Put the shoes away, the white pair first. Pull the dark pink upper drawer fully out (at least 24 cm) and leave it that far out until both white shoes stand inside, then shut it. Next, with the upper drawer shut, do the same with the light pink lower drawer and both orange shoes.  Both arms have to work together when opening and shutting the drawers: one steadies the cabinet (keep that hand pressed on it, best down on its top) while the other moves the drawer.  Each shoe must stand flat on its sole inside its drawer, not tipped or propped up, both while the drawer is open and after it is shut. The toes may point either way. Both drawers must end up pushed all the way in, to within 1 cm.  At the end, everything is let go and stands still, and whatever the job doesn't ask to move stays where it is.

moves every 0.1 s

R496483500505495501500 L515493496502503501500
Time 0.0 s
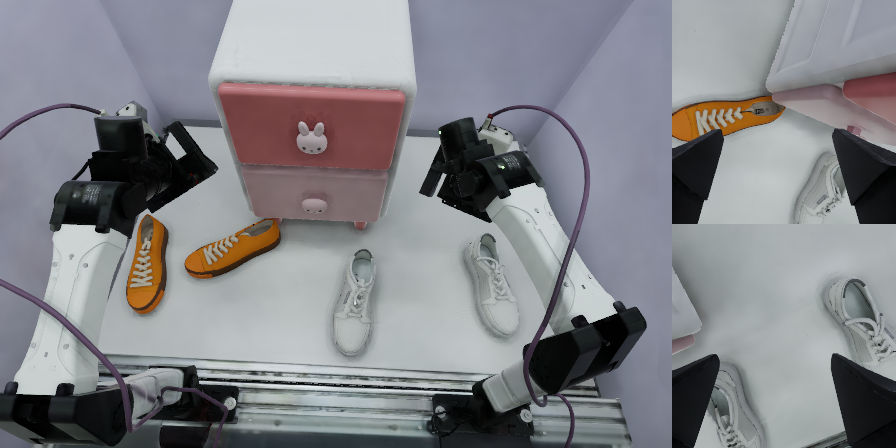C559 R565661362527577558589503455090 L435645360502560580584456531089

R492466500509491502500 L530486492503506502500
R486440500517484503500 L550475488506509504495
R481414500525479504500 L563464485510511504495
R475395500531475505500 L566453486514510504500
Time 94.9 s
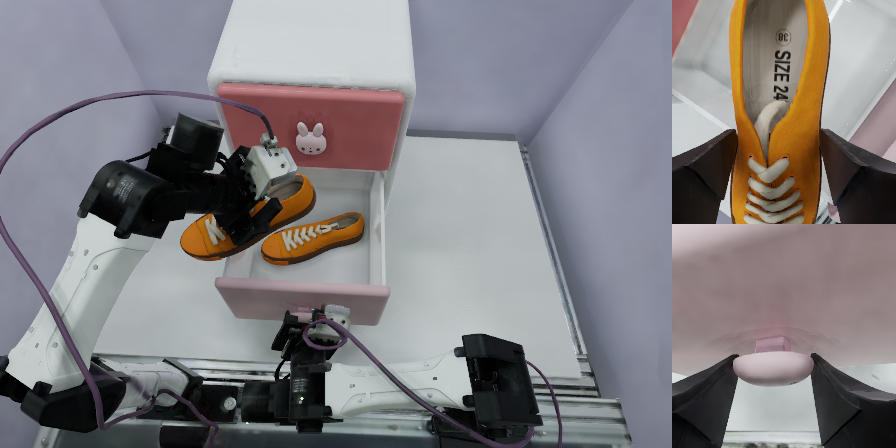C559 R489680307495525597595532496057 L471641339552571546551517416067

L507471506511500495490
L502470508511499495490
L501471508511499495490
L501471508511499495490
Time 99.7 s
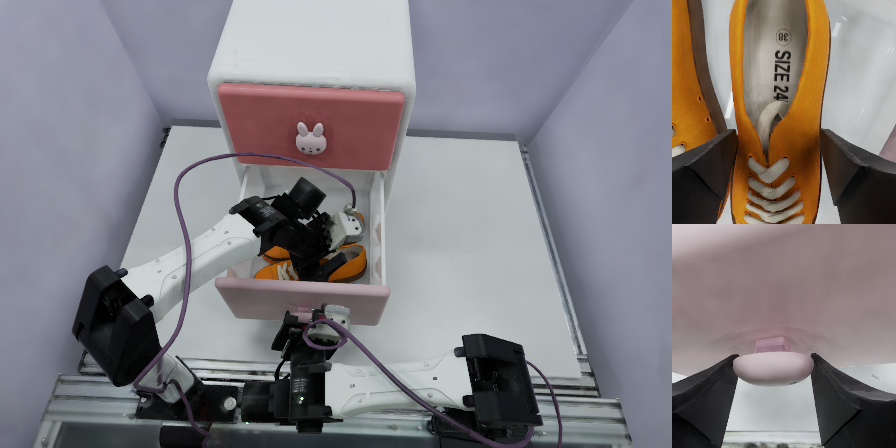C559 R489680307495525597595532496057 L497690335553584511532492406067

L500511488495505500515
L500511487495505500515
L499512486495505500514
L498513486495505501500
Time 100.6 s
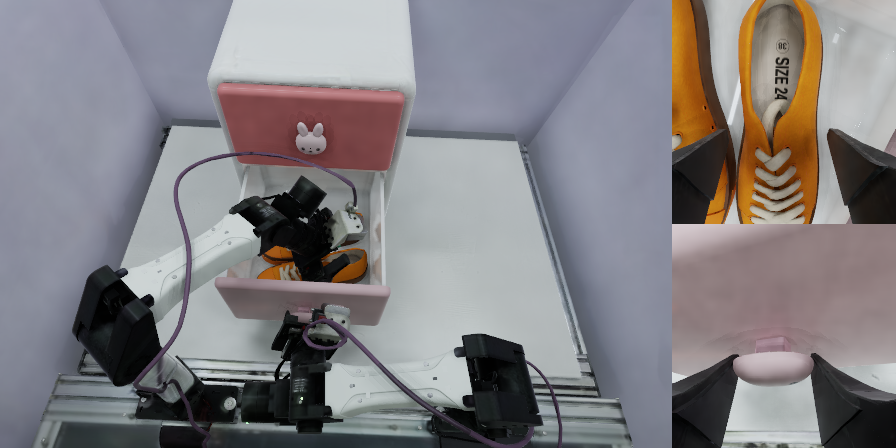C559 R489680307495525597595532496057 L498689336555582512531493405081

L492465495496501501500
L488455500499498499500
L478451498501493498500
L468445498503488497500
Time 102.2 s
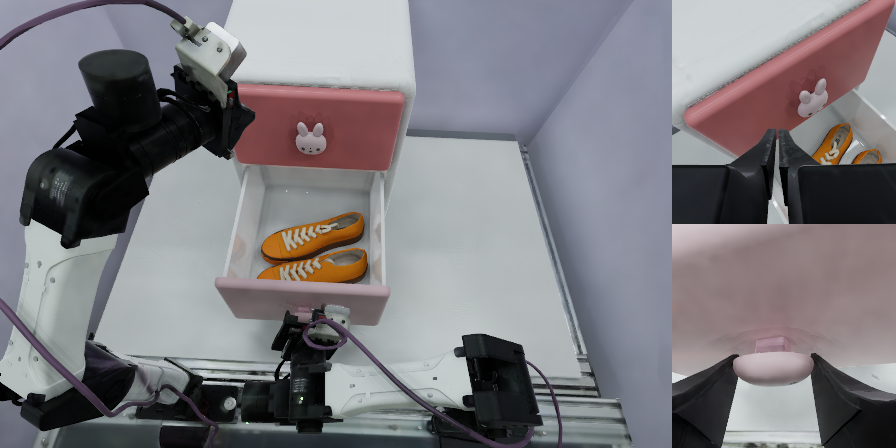C559 R489680307495525597595532496057 L471597354552521583582514445004

L473467573510478486500
L475479579508479486500
L479493575505482488500
L482500567504485490500
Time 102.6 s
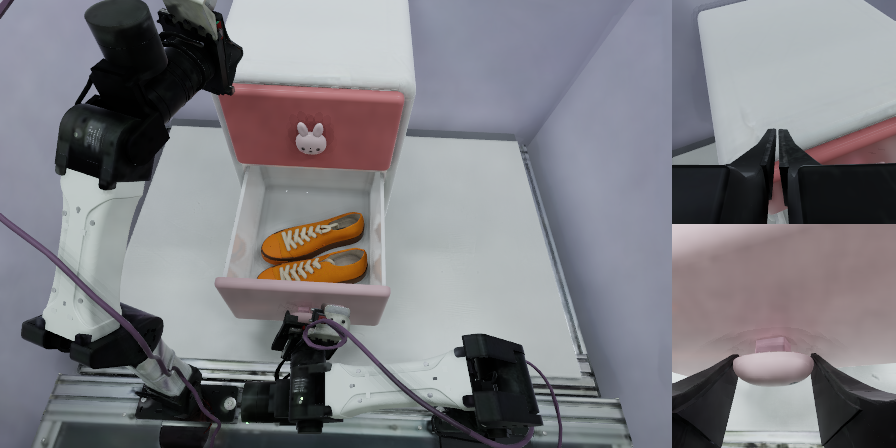C559 R489680307495525597595532496057 L465587376536506593593507464004

L486505551502489492500
L488506538501491494500
L490503523501494496500
L492502513500496498500
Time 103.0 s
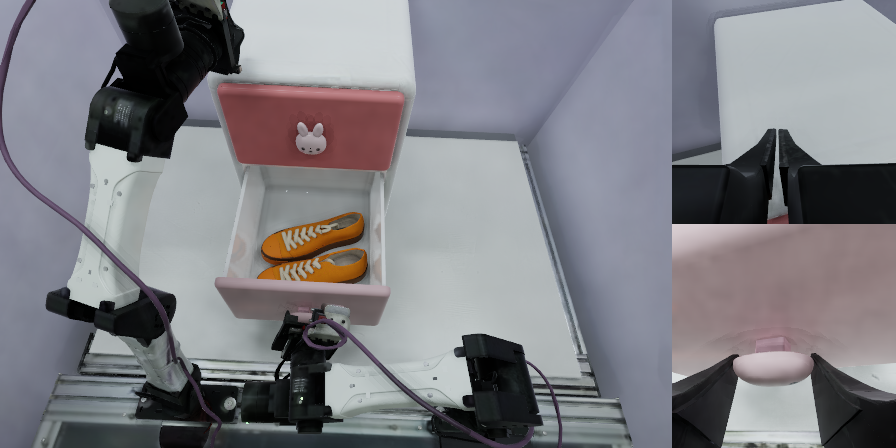C559 R489680307495525597595532496057 L463588389528501596596501472004

L493504508499497499500
L494505507
L495510508497498500500
L495512509497498500500
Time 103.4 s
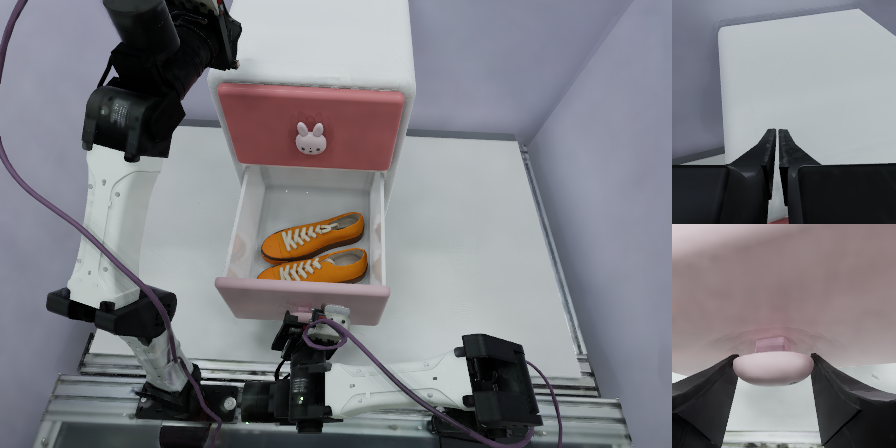C559 R489680307495525597595532496057 L462586389528499596596501472004

L495513509497498500500
L496514509496498500500
L496515509496498501500
L496517509495498501500
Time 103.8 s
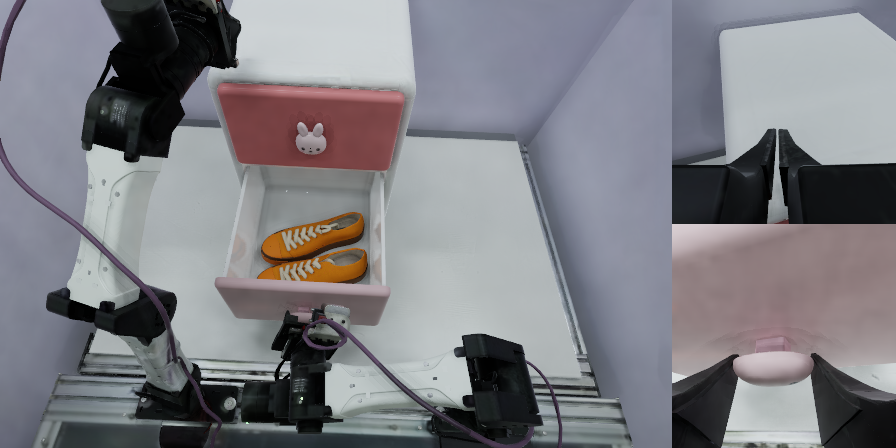C559 R489680307495525597595532496057 L462585389527498596596500473004

L496517509495498501500
L496517509495498501500
L496517508495498501500
L496516508495498501500
L497516508495498501500
L497516508495498501500
L497516508495498501500
L497516508495498501500
L498516507496498501500
L498515507496499501500
L499513505496499501500
L499506502
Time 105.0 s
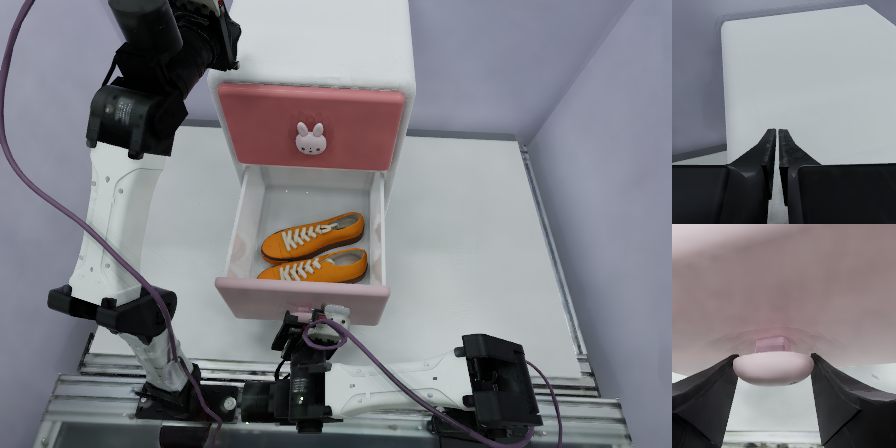C559 R489680307495525597595532496057 L462588391526500597597500474004

L499505501
L499505501
L499505501
L499505501
L499518497492500502500
L498531492486500503500
L496549487478500505500
L495561482473500507500
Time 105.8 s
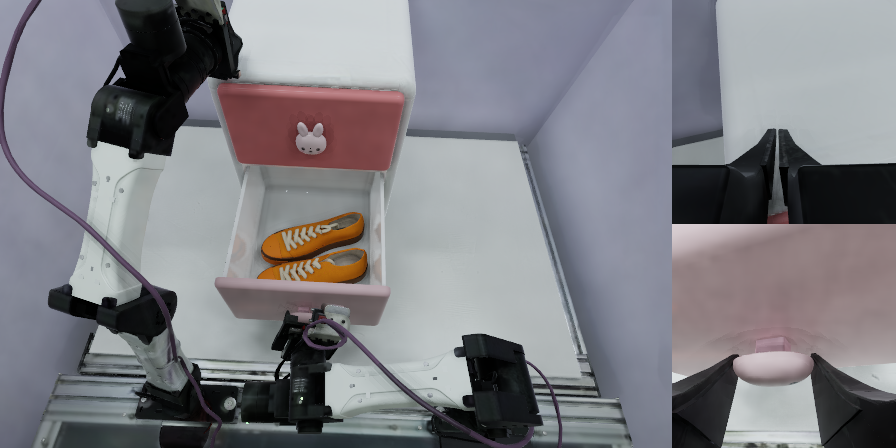C559 R489680307495525597595532496057 L461594390526511596597500474004

L495562480472500507500
L494560479473500507500
L494561478472500507500
L494565478471500508500
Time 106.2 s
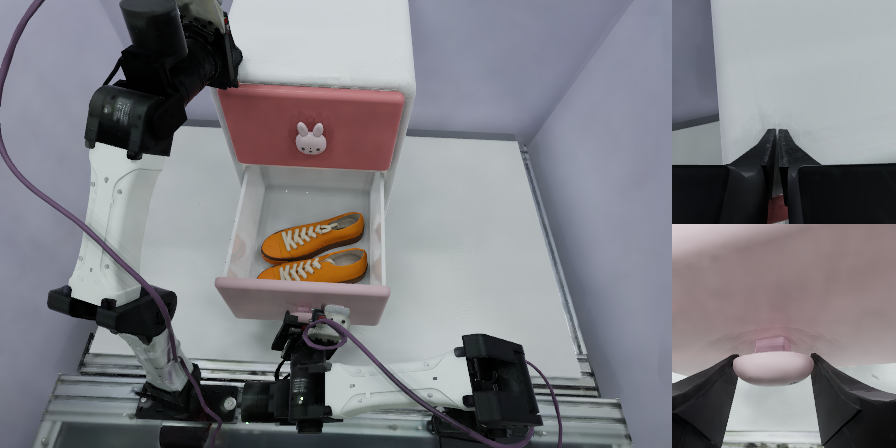C559 R489680307495525597595532496057 L461597388525516595597500474004

L495564479471500507500
L495564482472500507500
R500499518 L495564483473500507500
R500499536 L496564485473501507500
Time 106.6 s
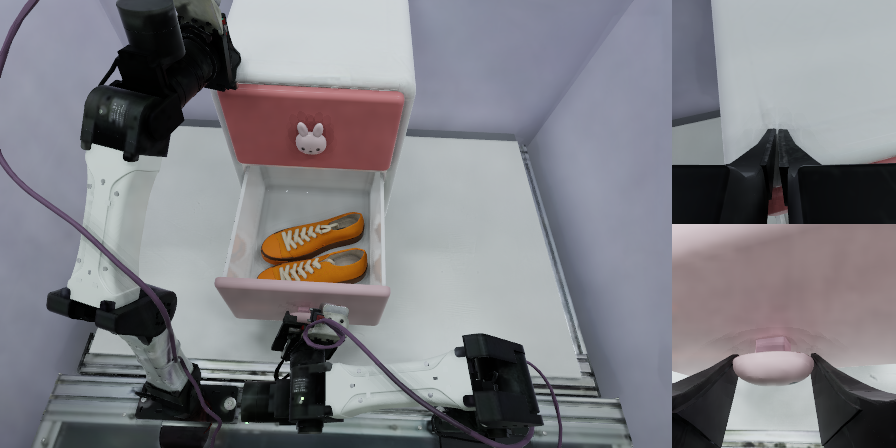C559 R489681307495526597595530497057 L461597387525518595597500474004

R500499559 L496564485473501507500
R499498578501502504500 L496564486473500507500
R499498588502502504500 L496563486473500508500
R499497591502502504500 L496563486473500508500
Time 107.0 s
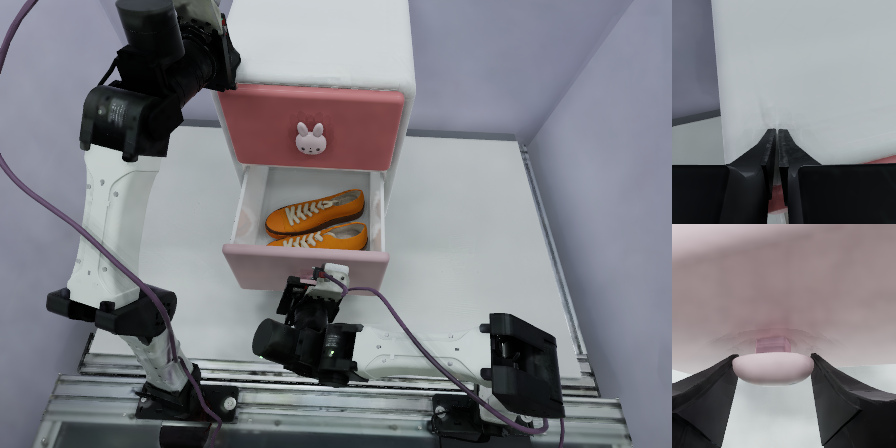C559 R489681327494528596596529497057 L460597386525518595597500474004

R499497589502501504500 L496563486474501507500
R499498587503500504500 L497563489474501507500
R499498584503501504500 L497563490475500507500
R499498583503501504500 L497564491475500507500
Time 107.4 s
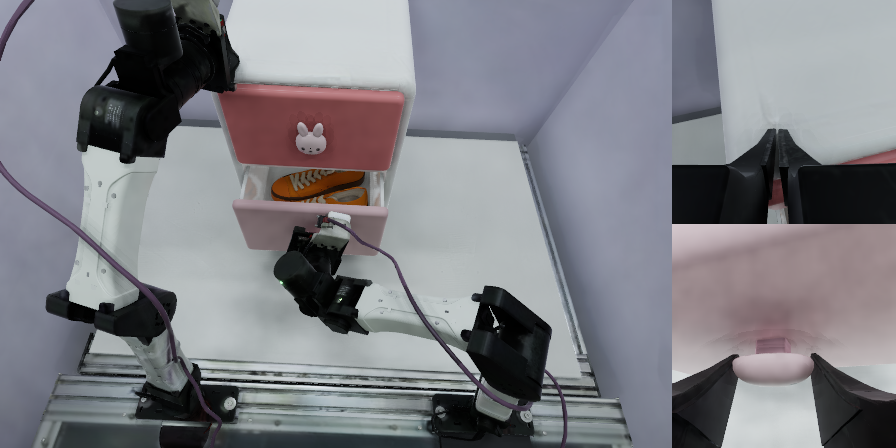C559 R490681348494528596596529497057 L460597385525519595597500474004

R499498572502500504500 L497564491475500507500
R499498562502500504500 L498563490475501507500
R499499547502500504500 L497563491474501507500
R499499538502500505500 L497563490474501507500
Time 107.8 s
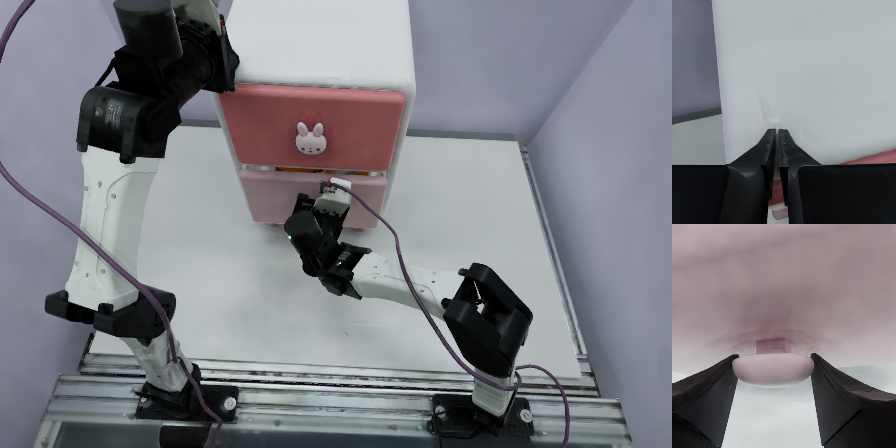C559 R491681368495528596596528497057 L460597385525519595597500474004

R499499526502500505500 L497563490474500507500
R499499517501500505500 L497563491475500507500
R499499511501500505500 L497563491475500507500
R500499511501500505500 L498563491475501507500
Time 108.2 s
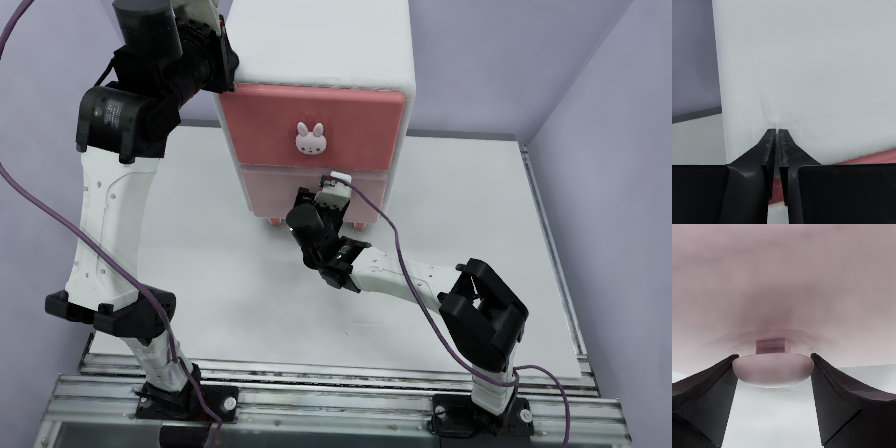C559 R491681371495527596596528497057 L460597385525519595597500474004

R500499511501500505522 L498563491475501507500
R500499511501500505522 L498564491475501507500
R501499511501501505518 L498564491475500507500
R504501511501502504500 L497563491475500507500
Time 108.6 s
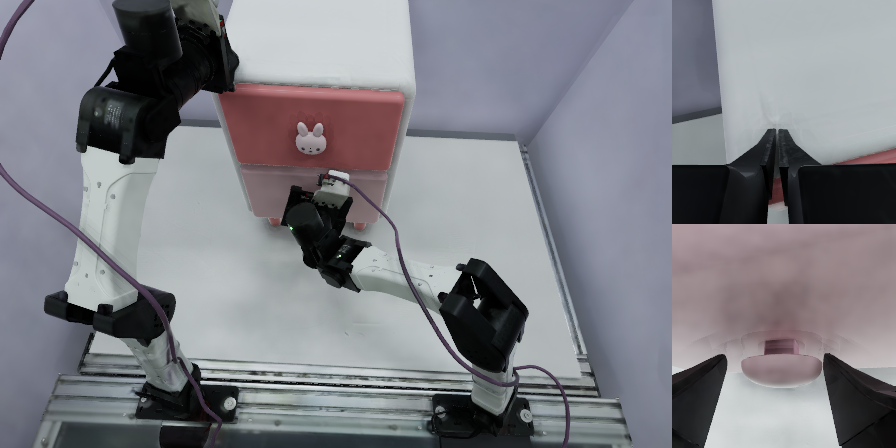C559 R490680371492527596596529499078 L460597385525519595597500474004

R505501511501503504500 L497564491474500507500
R505502511501503504500 L498563491474501507500
R505502511501503505500 L498563491474501507500
R507498494501503505500 L499550495480501506500
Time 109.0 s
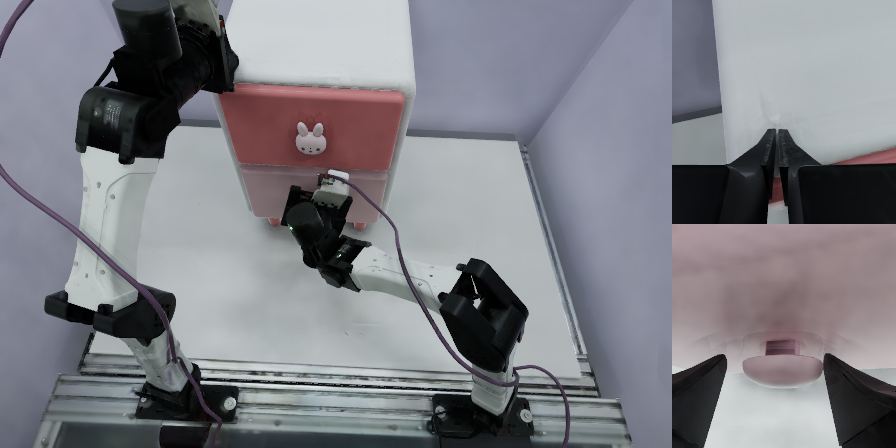C559 R489680371492527596596528500078 L460597385525519595597500474004

R508494477501504505500 L500537500487500504500
R511491462501504505500 L501517507496500502500
R515485451501505505500 L502499513504500500500
R516482458502506506500 L503483513511500498500
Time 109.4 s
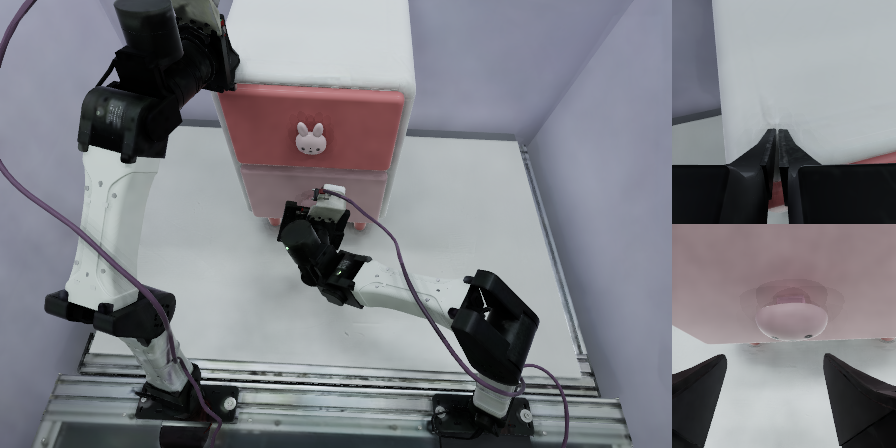C559 R488679361490528595596527503078 L460597386525518595597500474004

R520485470501508506500 L503466513518500496500
R521496487500509505500 L499470496516500497540
R520506496499508503500 L494474475513500498540
R518509501499507503500 L491480463509500499534
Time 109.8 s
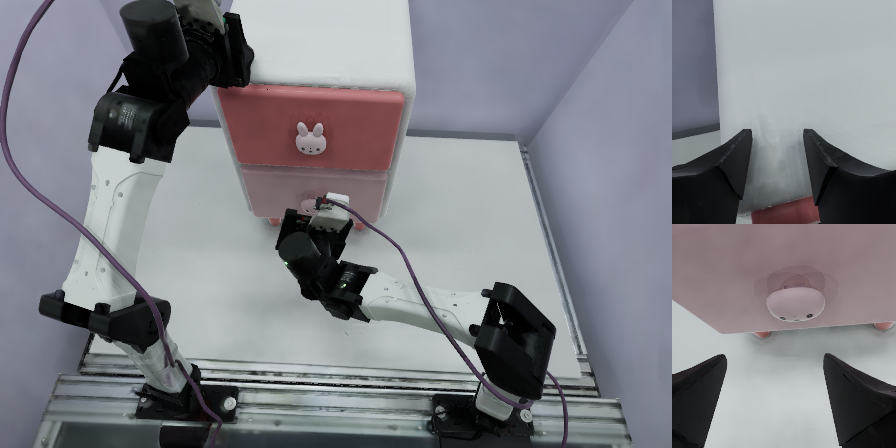C559 R489673353490526596596529502078 L461596389525511596597500475043

R516507502500507503500 L490474459509500499507
R515505502500506504500 L493473470509500499505
R515504502500506504500 L497485485506500500500
R514504502500506504500 L500498496
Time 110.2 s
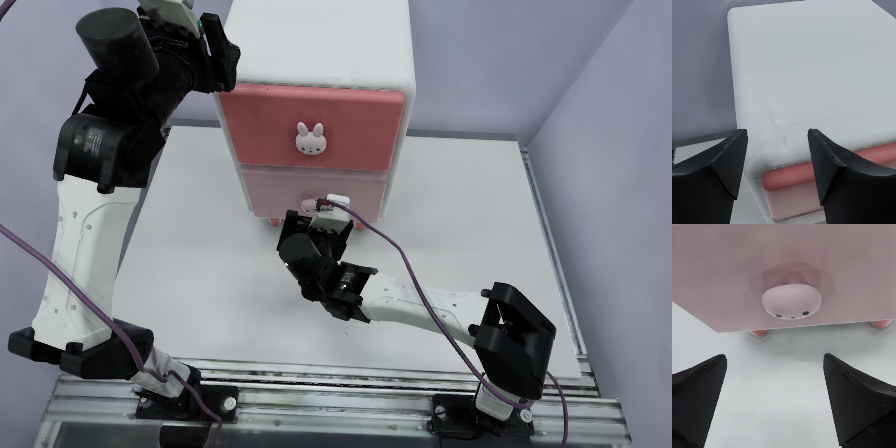C559 R489675353490526596596528502078 L458588379525502597597499475050

R514504502500506504500 L502506501
R514503502500506504500 L502504500
R513503502500506504500 L501502499
R513503502500506504500 L501501498
R513503502500506504500 L502501499
R513503502500506505500 L502501498
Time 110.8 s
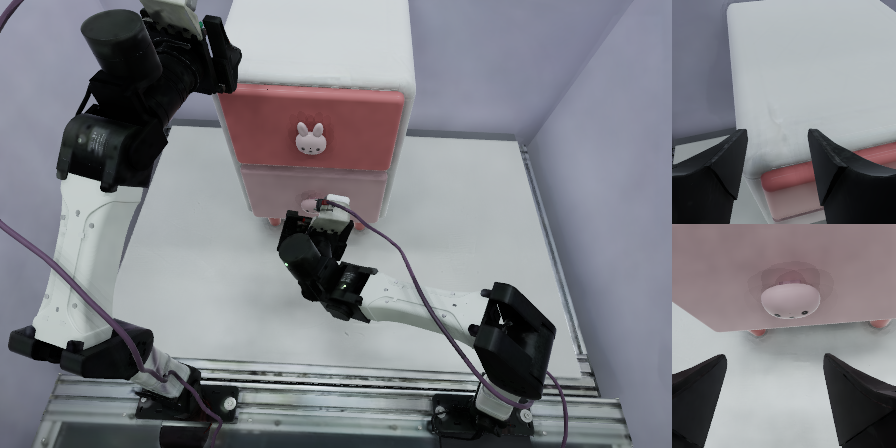C559 R489675353491526596596528501078 L458589379525503597597499475050

R513503502500506505500 L501500498
R512502502500505504500 L501500498
R511500503501505504500 L502500498
R511499503501505504500 L502500498
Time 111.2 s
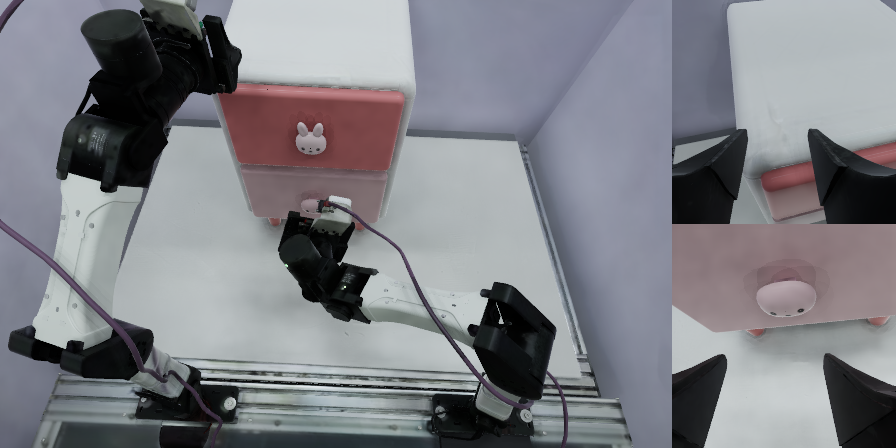C559 R490676353492527596596529500078 L458589379525503597597499475050

R510500502501504504500 L502500498
R510499502501504504500 L502500498
R509499502500504504500 L501500498
R509497503501504504500 L502500498
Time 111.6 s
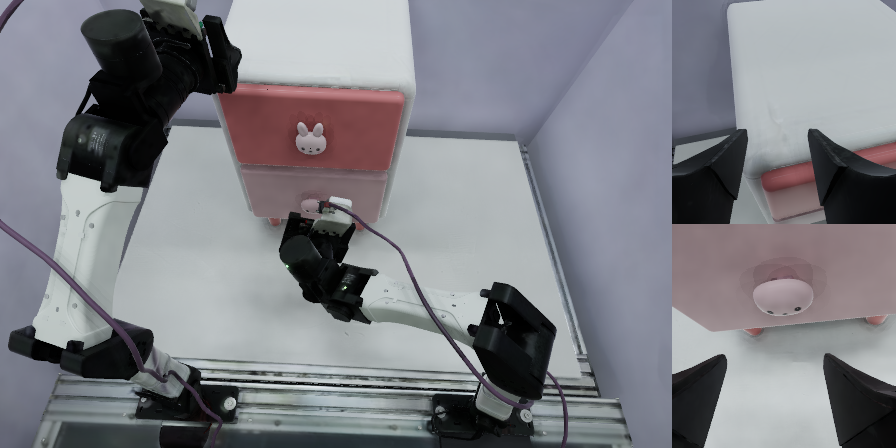C559 R491676353492527596596528500078 L458589379525503597597499475050

R508497503501504504500 L502500498
R508497503501504504500 L502500498
R508497503501504504500 L501500498
R508497503501504504500 L502500498
R508497503501504504500 L502500498
R508497503501504504500 L502500498
R508497503501503504500 L501500498
R507498503500503503500 L501500498
R504499502500502502500 L501500498
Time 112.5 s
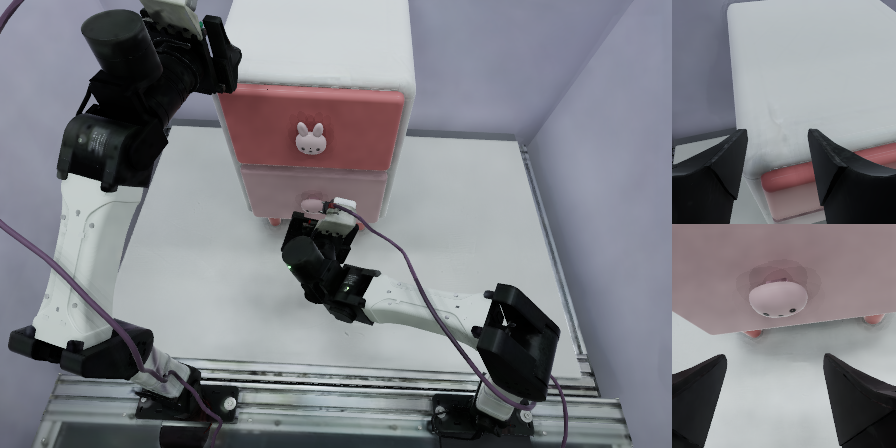C559 R492675353494526596595531498078 L458589379525503597597499475050

R501500502 L502500498
L502500498
R501501502 L502500498
R501501502 L501500498
R501501502 L501500498
L501500498
L502500498
L502500498
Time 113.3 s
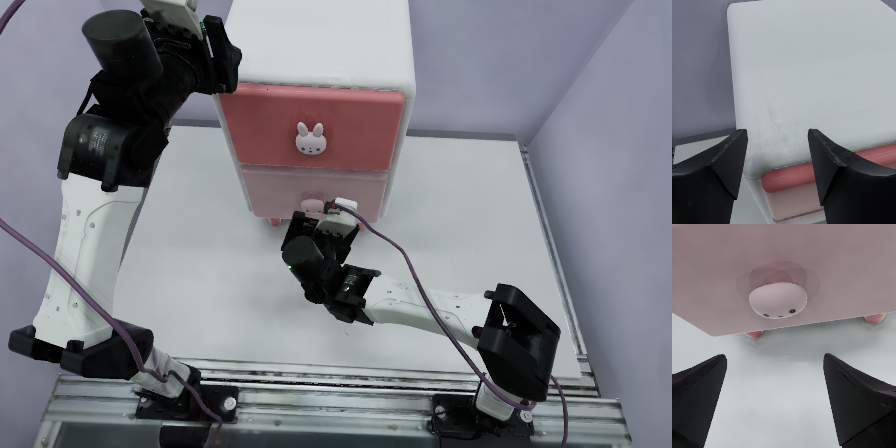C559 R492675353494526596595532497078 L458590380525503597597499475050

L501500497
L500499497
L500499497
L500497496
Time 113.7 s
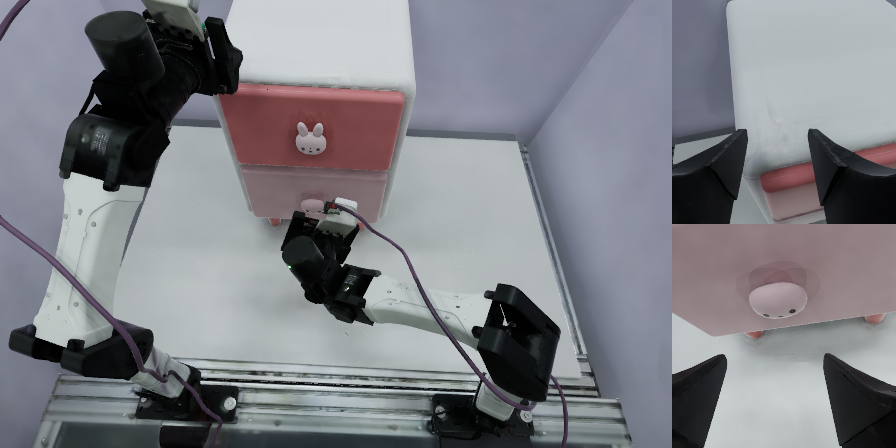C559 R492675353494526596595532497078 L458590380525503597597499475050

L501496496
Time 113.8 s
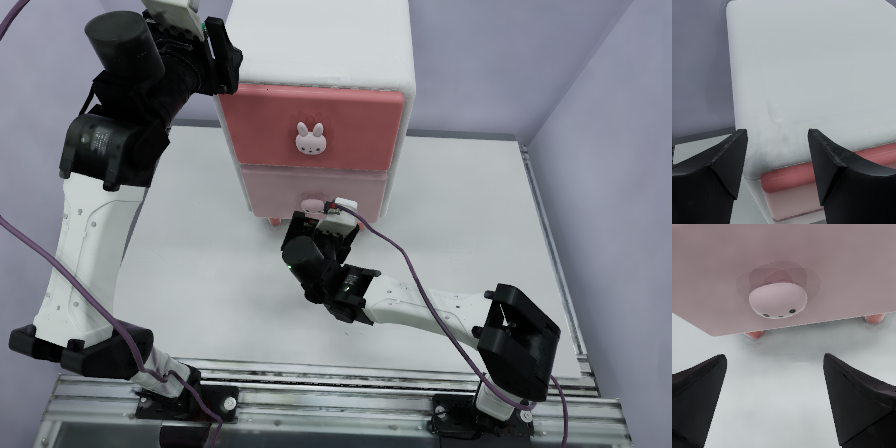C559 R492675353494526596595532497078 L458590380525503597597499475050

done
